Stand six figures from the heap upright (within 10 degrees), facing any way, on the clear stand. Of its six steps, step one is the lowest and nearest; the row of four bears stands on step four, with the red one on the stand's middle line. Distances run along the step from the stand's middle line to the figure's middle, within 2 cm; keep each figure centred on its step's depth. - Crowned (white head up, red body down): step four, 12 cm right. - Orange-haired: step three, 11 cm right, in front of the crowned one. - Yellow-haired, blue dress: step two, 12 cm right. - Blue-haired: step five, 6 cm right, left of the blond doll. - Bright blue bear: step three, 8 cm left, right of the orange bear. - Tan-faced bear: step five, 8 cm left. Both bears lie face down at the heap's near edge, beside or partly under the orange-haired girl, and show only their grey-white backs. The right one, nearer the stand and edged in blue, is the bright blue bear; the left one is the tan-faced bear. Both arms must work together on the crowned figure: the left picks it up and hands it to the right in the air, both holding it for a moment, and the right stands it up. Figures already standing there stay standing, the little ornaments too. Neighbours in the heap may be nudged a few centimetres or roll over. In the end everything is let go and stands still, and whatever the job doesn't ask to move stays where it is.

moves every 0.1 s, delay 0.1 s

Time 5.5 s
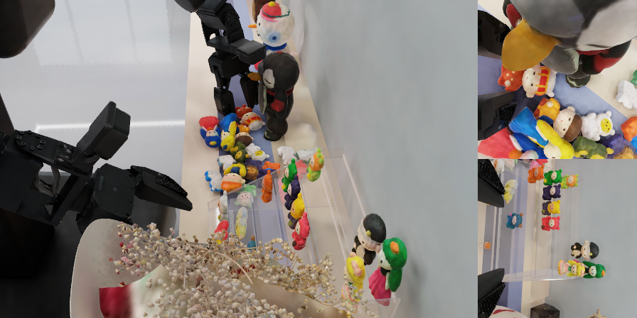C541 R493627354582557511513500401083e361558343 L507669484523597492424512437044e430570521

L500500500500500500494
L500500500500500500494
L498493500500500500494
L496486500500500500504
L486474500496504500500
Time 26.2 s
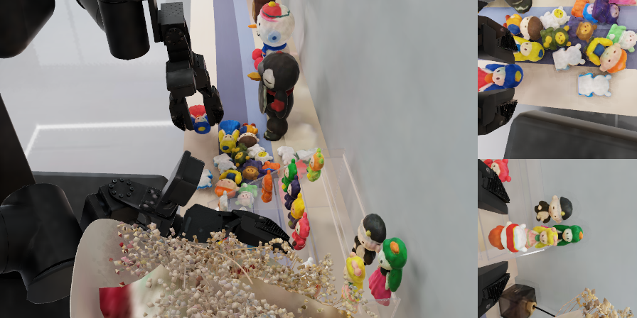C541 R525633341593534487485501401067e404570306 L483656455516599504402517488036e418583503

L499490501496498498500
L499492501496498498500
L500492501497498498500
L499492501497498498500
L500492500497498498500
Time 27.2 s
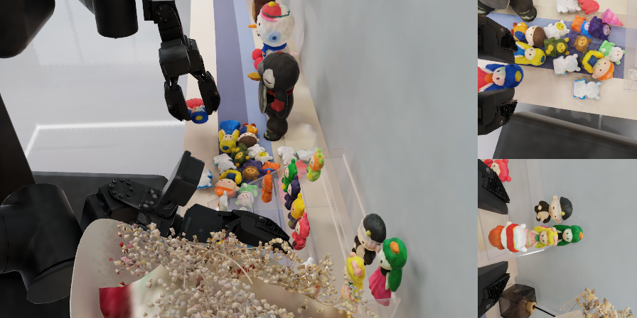C541 R525633341593534487485501401067e404569306 L482650455521598496404520483036e411580507

hold
R493500502500498501500 L504496494495498500500
R485499503500497502500 L507492487491497499500
R477499504500496502500 L512486480489497498500
R473499506500496502500 L513484475489497499500
R471500506500495502500 L516481472489497498500
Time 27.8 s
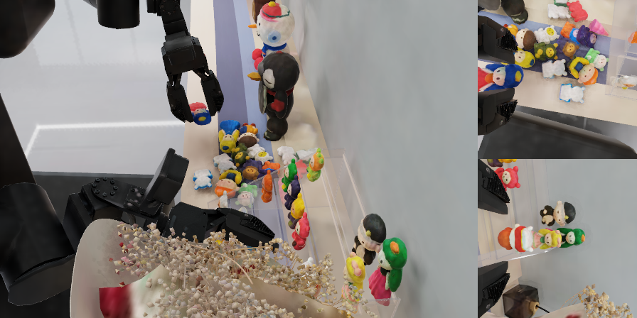C541 R518632342593535491490501401067e402565302 L485646449522597486404518477036e411580505

R472499506500495502500 L518480471489497498500
R473500506500496503500 L518480471489497498500
R475500506500496503500 L518480472489496498500
R478500505500496503500 L518480472489496498500
R479500505500495502500e493486494 L518480472489496498500
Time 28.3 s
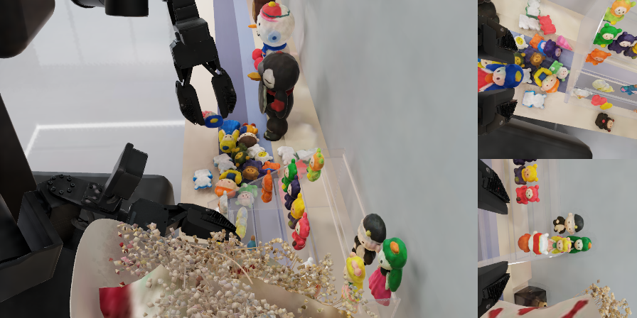C541 R506631345592539497497500400067e398557297 L492638435525592469406515469036e413584498

R481500505500495502500e493487494 L518479472490496498500
R482500503500496503500 L518479472490496498500
R485499502500496502500 L517479471489496499500
R486499503500496502500 L517479472489496499500
R487500503500496502500 L518479473490495498500
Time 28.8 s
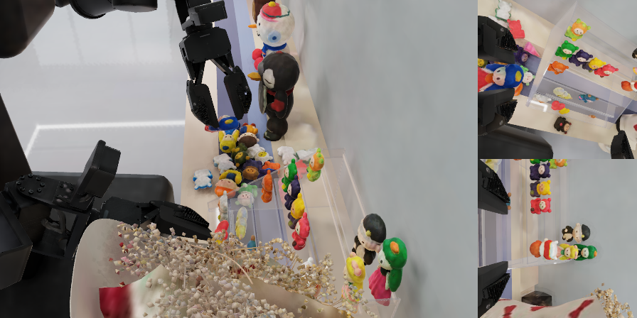C541 R497631347591542505505500400067e397551293 L500628421529584455409510460036e416588487

R488499503500496502500 L517480473490495498500
R489500502500496502500 L516480472489495498500
R490500502500495502500 L516480473490495498500
R491500502500496502500 L516480473490495498500e511503483
R491499502500496502500 L516480472490495498500e512502485
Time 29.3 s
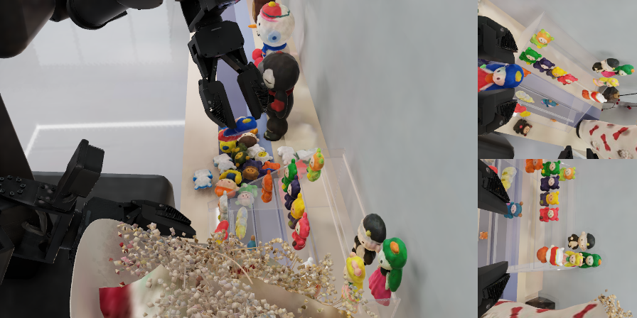C541 R492631348588545511513500401067e399545290 L508618407536574443413505451036e417591475

R492499502 L515479472490495498500
R493500501 L515478471490494498500
R496500501 L516480472491494498500
R498501500 L515481471491494498500e507500484
L515482471491494497500e512501496
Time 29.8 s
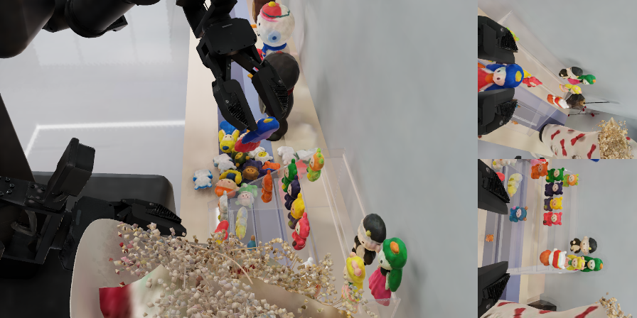C541 R489631348587546514516500401067e400543288 L516609393545562436419499442036e420591464

L515482471492495496500
L516484470492494496500
L516487468492494496500
L515492468493494495500
L516496469494493494500
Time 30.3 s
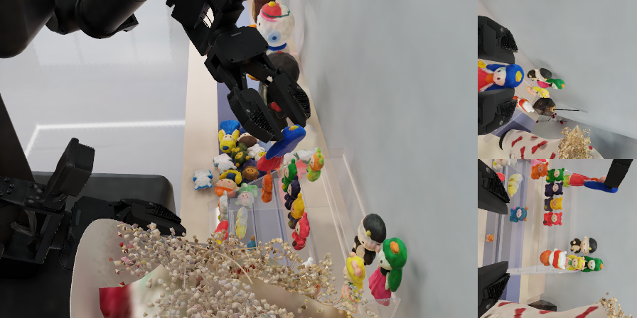C541 R489631349587546514516500401067e400543288 L524602379557550435426496432036e425591462

L514503470495494494500
L512507472495494494500
L510512477496493494500
L508514479496494493500
L507514482497494492500e505500503
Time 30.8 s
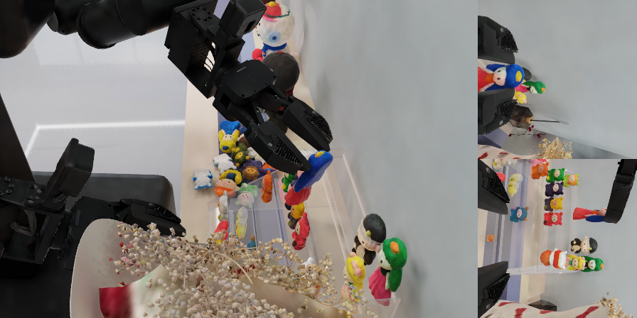C541 R489631348587546514516500401067e400543288 L532604366571536439436498424036e427591461

L505515483498494492500e508500502
L505513485499495492500
L506512486499495491500
L506510487498495491500e515499498
L505510488499496491500e521499500
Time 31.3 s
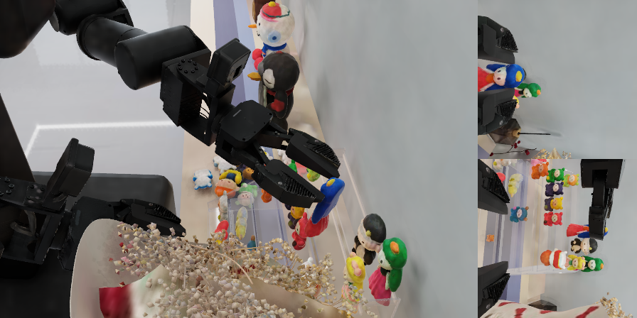C541 R489631348587547514516500401067e400543288 L535610360582522447445503417036e429591461

L505509490500498494500
L505509491
L505506493e519498501
L505505494e520497503
L504503496
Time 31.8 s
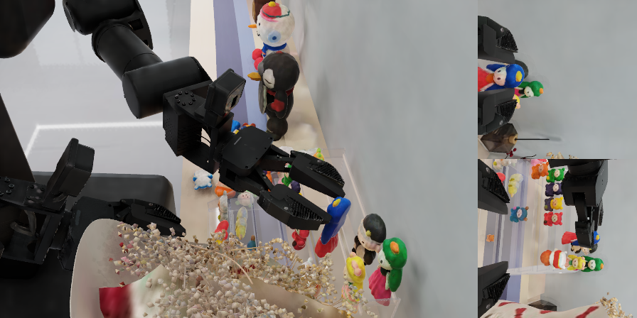C541 R489631348587547514516500401067e400543288 L538615356585517449448506415036e437590460

L503503498
L503504498
L503503497e518497505
L503502497e521496506
L505502497
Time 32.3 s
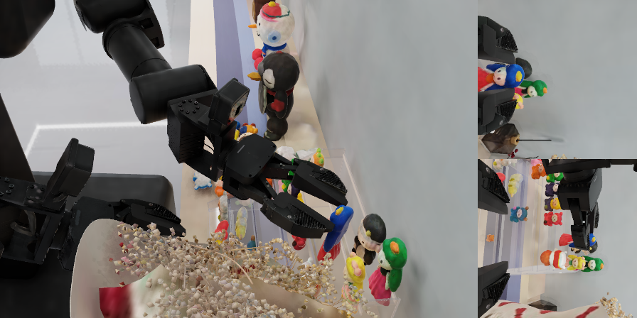C541 R489631348587547514516500401067e400543288 L539618355585517449448506415036e442589461

L503502498
hold
L500498498
L500498498
hold
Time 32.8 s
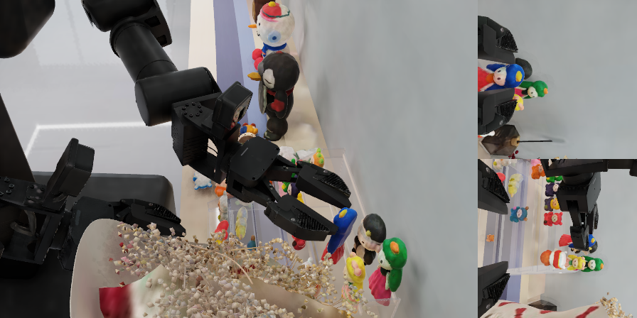C541 R489631348587547514516500401067e400543288 L540619354585517449448506415036e445589461

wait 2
L499502499
L497505499500500501500
L497506500
L498506500e510498504
L499507500e513497505
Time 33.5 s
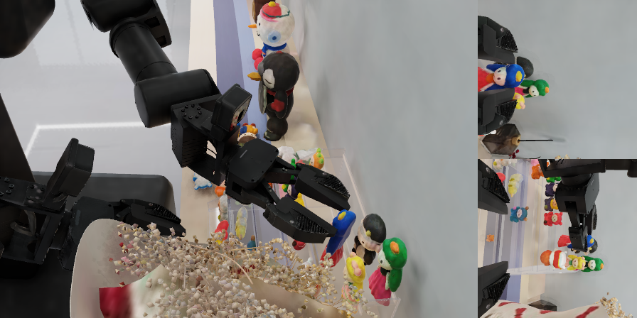C541 R489631348587547514516500401067e400543288 L539620354584517449448506415036e446589461

L501506501
L500506501
L500507501
L500508500e508497501
L500500500
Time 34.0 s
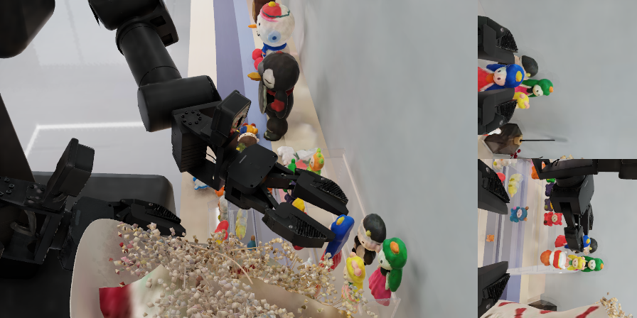C541 R489631348587547514516500401067e400543288 L539622354585516449448505415036e449588461

L500500500500500500500
hold
hold
hold
hold
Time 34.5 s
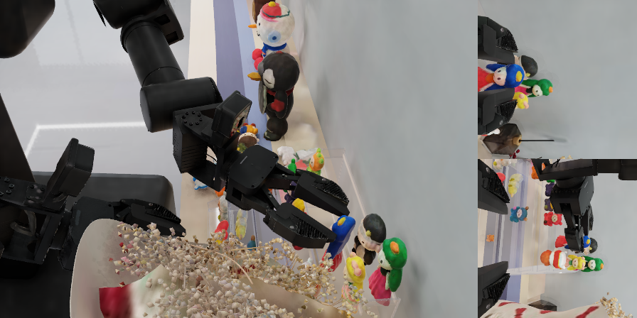C541 R489631348587547514516500401067e400543288 L540622353585516449448505415036e451587461

L499501500500500500514
L500501500500500500513
L500501500500500500511
L500501501500500500505
hold
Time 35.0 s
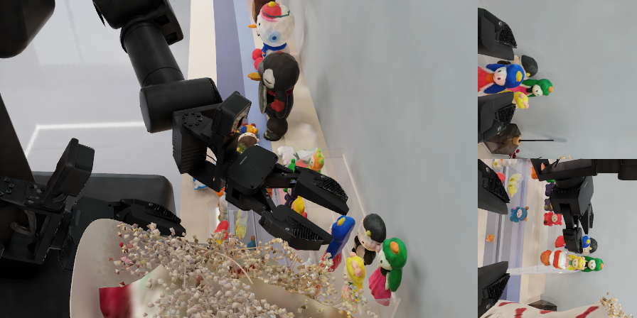C541 R489631348587547514516500401067e400543288 L539622353585516449448505415047e450587461

hold
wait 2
L494497504
L488494508
L482493515
L479494520501501501500
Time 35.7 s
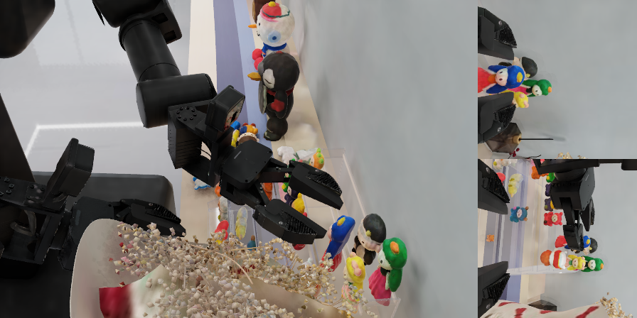C541 R489631348587547514516500401067e400543288 L536620356585516449448505415048e449588466

L481498527502502502500e498500537
L485500530502502503500e499497539
L488502533502502502500
L487500532501502502500
L486503533502503502500
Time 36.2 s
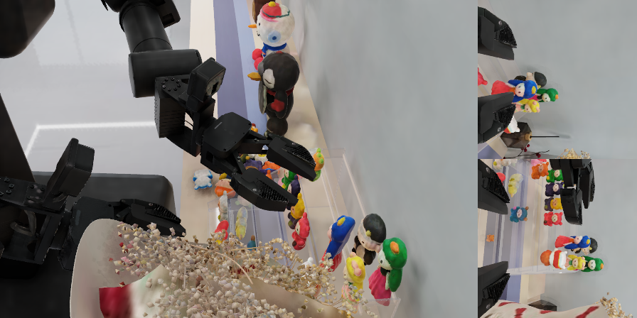C541 R489631348587547514516500401067e400543288 L528619370583520447445505416048e447587483

L486502532502503502500
L487502533502502503500
L486502532502502503500
L487501533502502502500
L487502533501502502500
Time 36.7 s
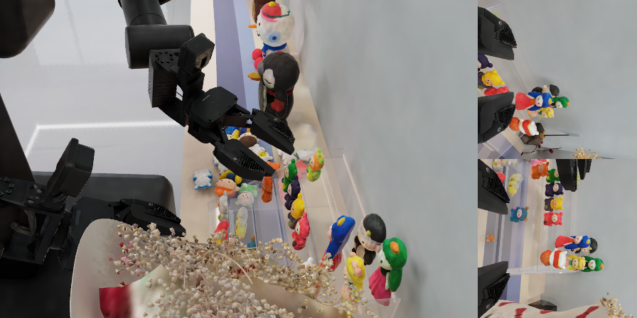C541 R489631348587547514516500401067e400543289 L521620386579525444441506419048e443582501

R499500509501494496500 L487501533501502502500
R497500517501487491500 L487502533502502503500
R496503523501485490500 L487501532502503503500e486482529
R496505527501485490500 L487500532501503502500e485481528
R498505532501485489500 L487501534501502502500
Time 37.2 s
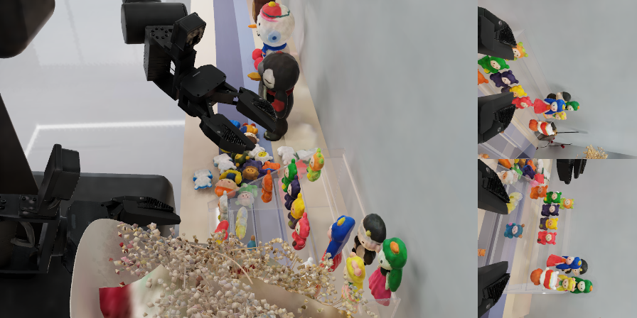C541 R487630357588535531533499406067e397547292 L515621402575530441437505422048e438573516

R499507532500485489500 L487502534502502502500
R500507532500486489500 L487501533502502502500
R501507532500486489500 L487501532502502503500
R502508533499486488500 L487502532502502503500
R503509532498486488500 L488501533502502502500
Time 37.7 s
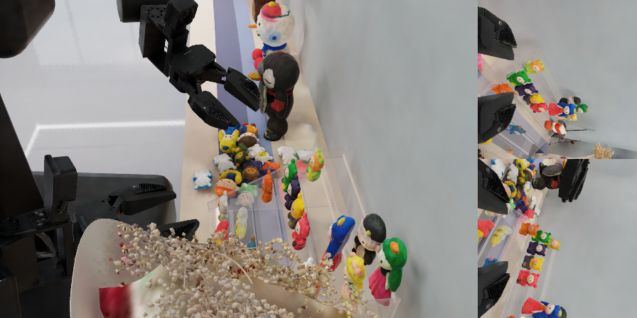C541 R486633375582517555557491418067e397561301 L508622418572534439434505425048e433561529

R503510532498486488494 L487502533502502502500
R504510532497486488494e515529526 L487502533501502502500
R505511532495487488489 L486502532501502503500
R507511530494488488491 L486504534502502503500
R509511529492488489494 L486504534503502503500
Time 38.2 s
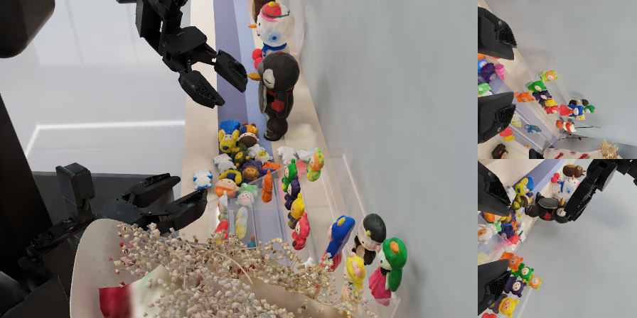C541 R486637393567504574572473436060e403575313 L501622434568538437431504428048e431547537

R508512530489488490500 L486504534503502503500
R509512528486492495500 L487504533502502502500
R510512526483495499500 L487504532502502502500
R508508524483498503500 L487504530502502503500
R509507521484501506500 L488503529502502503500
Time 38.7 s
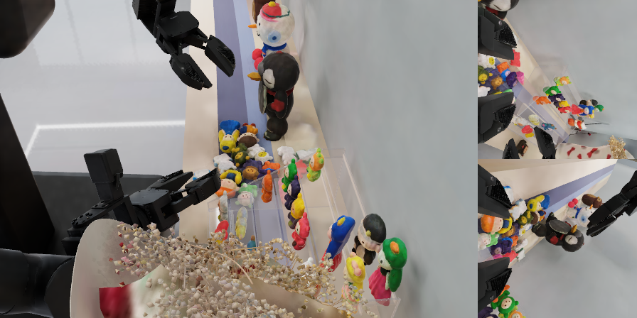C541 R490645408556518581577453457056e408579316 L495623450564542436428504431048e430534542

R508506519486503509500 L490504527502502503500
R509505517486504510500 L490504525503502503500
R509505515487504511500 L491503522503502502500
R510504513488504512500 L492502520502502502500
R508505512489505513500 L493502518502502503500
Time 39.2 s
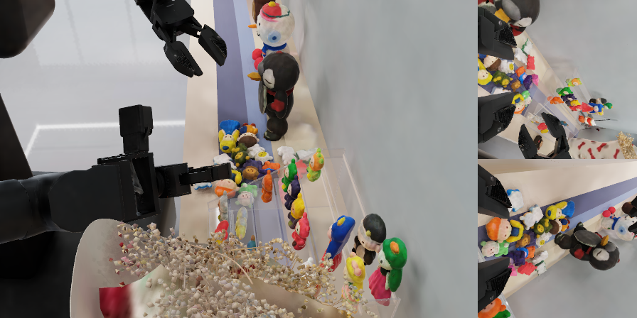C541 R493652415553550569584458466056e403580320 L490624462559547434425503434048e430525543

R509503511489505513500e504515529 L494502518502502503500
R508503511490505514500 L494502516502502502500
R509502510490505514500 L494503515502502502500
R508503509490505514500 L495502513502502503500
R507502509491505514500 L496501513502502503500
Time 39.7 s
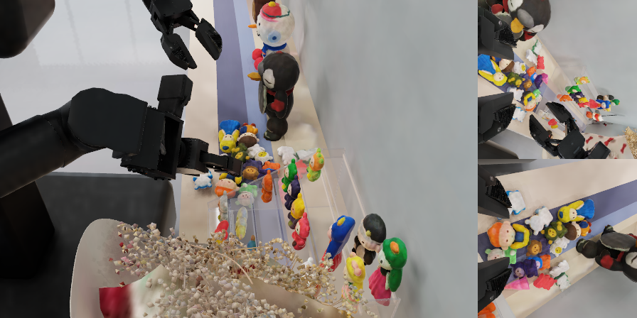C541 R497656419542575551590473466056e408587334 L487624469554551433422502438048e431519544

R506503508491504515500 L496501512502502502500
R505504506491504514500 L497501511502502502500
R505501505495502508500 L498501507
R504502504498500503500e520500501 L499501506501501501500
R503505502e513499496 L498501507501501501500
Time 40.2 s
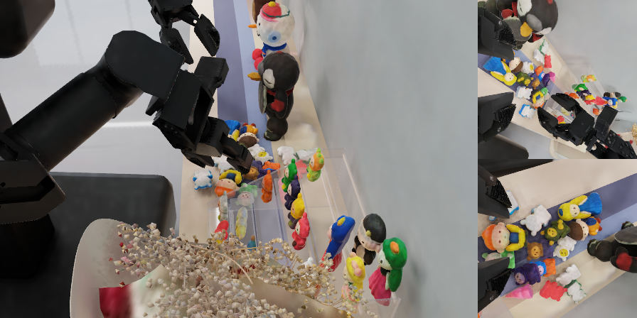C541 R499657422527588539592488463056e423591347 L485625474550555433420500441048e431515544

R504503500 L499501507
L499501506
L498501506e505497500
L498501505e505497500
L499501503
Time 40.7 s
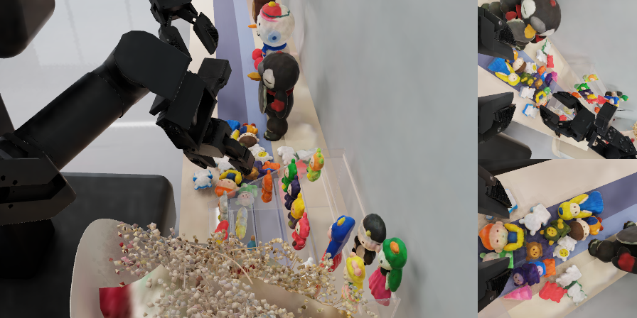C541 R499658423527588538592488463056e426591346 L484625476549555433419500441048e432514544

hold
L502500501
L502500501
L502500501
L502500501
L502500501
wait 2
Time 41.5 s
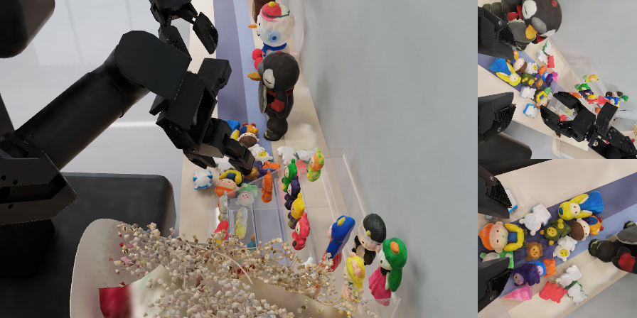C541 R499658423527588538592488463056e426591346 L484625476549555433419500441048e433514544

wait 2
R501502501
R502505502500501500500
R503506504501502500500
R503505504
R501506503e505500500
R502506503e507500498
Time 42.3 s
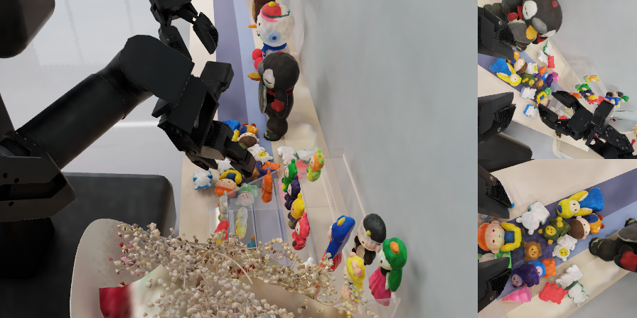C541 R500661424527588538591488461056e426591348 L484625477549556433419500441048e433514544

R504506500499501499500
R503506501
R501506504
R501507503
R501507502e507499497
